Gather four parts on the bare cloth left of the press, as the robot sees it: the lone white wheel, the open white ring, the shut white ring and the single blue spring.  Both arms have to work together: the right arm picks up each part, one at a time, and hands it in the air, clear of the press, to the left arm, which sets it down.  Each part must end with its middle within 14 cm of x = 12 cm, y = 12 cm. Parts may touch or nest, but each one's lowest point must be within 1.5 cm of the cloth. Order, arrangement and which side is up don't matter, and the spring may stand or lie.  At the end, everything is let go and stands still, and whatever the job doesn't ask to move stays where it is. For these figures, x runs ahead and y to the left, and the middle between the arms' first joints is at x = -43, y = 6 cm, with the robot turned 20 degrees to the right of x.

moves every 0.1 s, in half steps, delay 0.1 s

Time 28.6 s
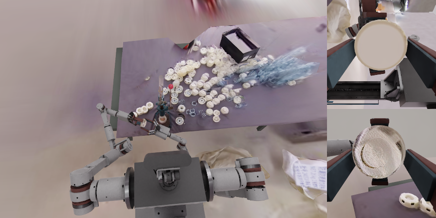C562 R456785375409476534535500594062e562804266 L461784374594500465500400500062e419784323

R500500500500500500517
R502500499500500500517
R519500494500500500515 L485502507503500510490
R538502486500500500505e553516494 L466502513508500518490e454498508
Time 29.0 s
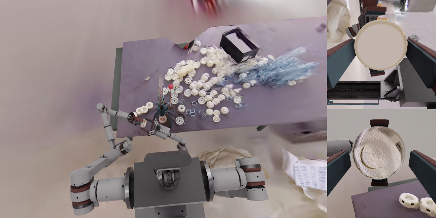C562 R457785375409476534535500593075e565804266 L460784374594501465501400500062e418784323

R574512476494500489500e598524479 L446516515513500536490e436496510
R608522470490502476500 L432530517518500551490
R624532482485504461500 L435536514522500556490
R626542494477506448500 L444542509523500560490
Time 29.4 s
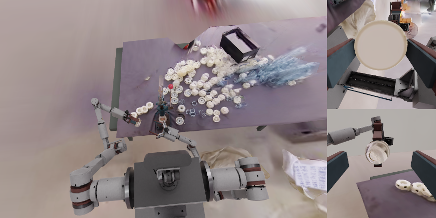C562 R474787370407489536536503593077e583808263 L449789377589532467530405489062e407783325

R619538513478506442500 L444544509523500560490
R610536530477506440500 L445544507523502560490
R599532548478506442500 L444544507521500560490
R588524558478506444500e505486649 L444544507523500560490
